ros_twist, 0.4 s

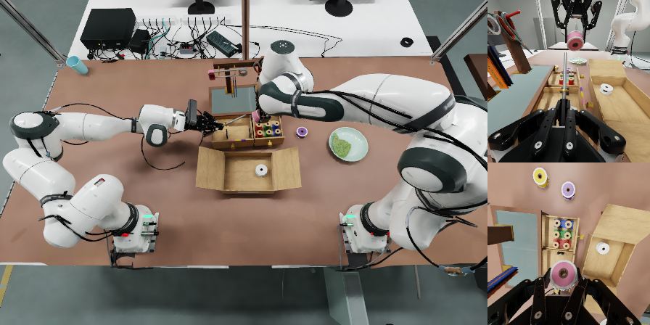R 418 -51 238, 0 13 -99, -98 -19 -2, 58. L 432 134 129, 7 -90 -43, -100 -7 0, 17. Camera -110 8 1027, 37 1 -93, 0 -100 -1

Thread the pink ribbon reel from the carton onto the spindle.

right_twist: {linear: {x: 0.060, y: 0.010, z: 0.003}, angular: {x: 0.07, y: 0.00, z: -0.11}}
right_gripper: {position: 0.018}
left_twist: {linear: {x: 0.000, y: 0.000, z: 0.000}, angular: {x: 0.00, y: 0.00, z: 0.00}}
left_gripper: {position: 0.000}
